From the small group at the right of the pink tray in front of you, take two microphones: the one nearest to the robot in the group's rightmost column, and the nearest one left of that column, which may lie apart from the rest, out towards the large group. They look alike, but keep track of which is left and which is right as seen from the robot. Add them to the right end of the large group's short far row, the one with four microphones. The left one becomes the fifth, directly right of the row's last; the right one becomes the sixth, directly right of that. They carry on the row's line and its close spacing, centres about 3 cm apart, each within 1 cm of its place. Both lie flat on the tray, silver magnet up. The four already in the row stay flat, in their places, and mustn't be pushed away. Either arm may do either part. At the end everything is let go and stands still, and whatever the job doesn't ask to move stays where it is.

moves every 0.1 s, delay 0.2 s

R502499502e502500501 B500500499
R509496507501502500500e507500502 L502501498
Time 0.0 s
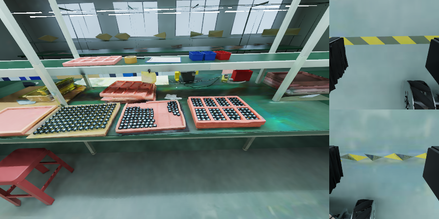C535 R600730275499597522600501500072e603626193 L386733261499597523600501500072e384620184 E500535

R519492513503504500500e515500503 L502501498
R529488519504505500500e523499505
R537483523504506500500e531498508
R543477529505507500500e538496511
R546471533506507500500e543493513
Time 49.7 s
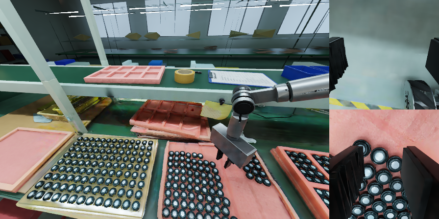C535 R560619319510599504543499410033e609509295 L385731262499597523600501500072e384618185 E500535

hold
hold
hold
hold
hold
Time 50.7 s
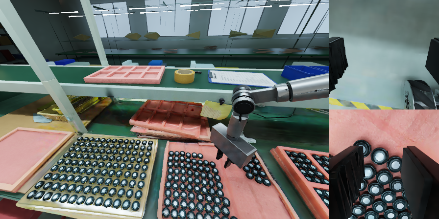C535 R560619319510599504543499410033e609509295 L385731262499597523600501500072e384618185 E500535

hold
hold
hold
hold
hold
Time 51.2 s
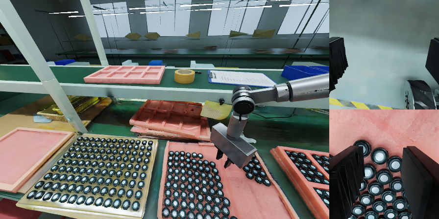C535 R560619319510599504543499410033e609509295 L385731262499597523600501500072e384618185 E500535

done
